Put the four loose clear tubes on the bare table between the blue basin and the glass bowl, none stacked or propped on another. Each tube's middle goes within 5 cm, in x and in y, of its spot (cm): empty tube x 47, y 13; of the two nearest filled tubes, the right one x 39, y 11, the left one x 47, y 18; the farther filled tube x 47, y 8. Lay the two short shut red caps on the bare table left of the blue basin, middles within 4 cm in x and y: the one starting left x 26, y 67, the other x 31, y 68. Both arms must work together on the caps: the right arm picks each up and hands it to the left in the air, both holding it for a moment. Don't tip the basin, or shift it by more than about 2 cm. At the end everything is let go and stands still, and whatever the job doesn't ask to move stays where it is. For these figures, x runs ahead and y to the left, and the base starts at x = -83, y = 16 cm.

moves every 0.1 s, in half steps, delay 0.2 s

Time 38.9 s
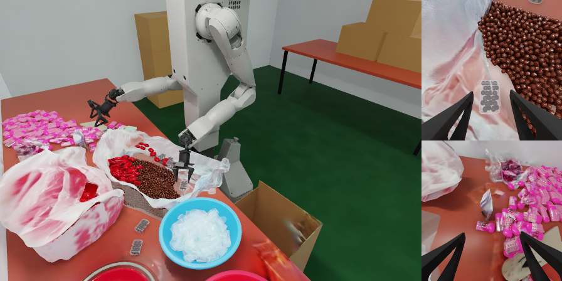C533 R320689588431565467445484582089e451653661 L463728496493582443401499511059e544644593 E500547

L503524499
L503512499500500500492e506502487
L501504498500500500492e508502488
L502500497500500500485
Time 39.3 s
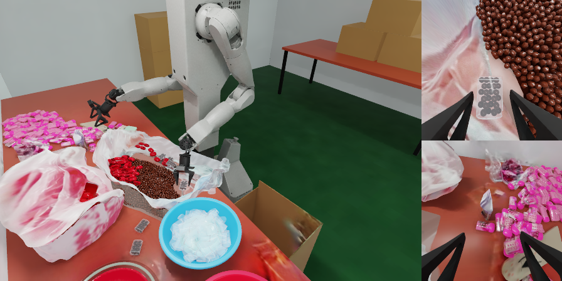C533 R320689588431565467445484582089e451653661 L463733497493582443401499511056e543645592 E500547

L504500498501500498485
L503500499501498498485
L503500499500498500485
L500500500502500501492
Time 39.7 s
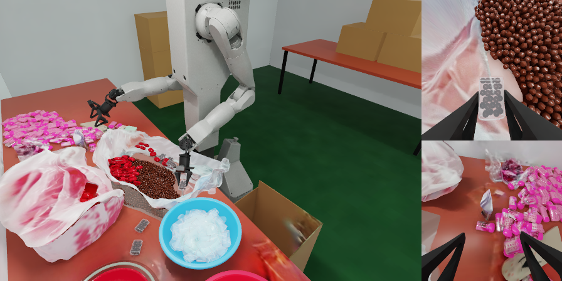C533 R320689588431565467445484582089e451653661 L463733497493582443401499511038e544645591 E500547

L499500502502500501485
L502500501500500500492
L502500501500500500492
L502500501500500500492
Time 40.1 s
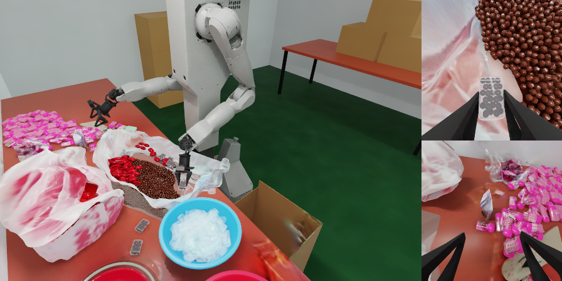C533 R320689588431565467445484582089e451653661 L463733497493582443401499511037e544645591 E500547

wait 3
L500484500
L500468500
L499442497
L498426496
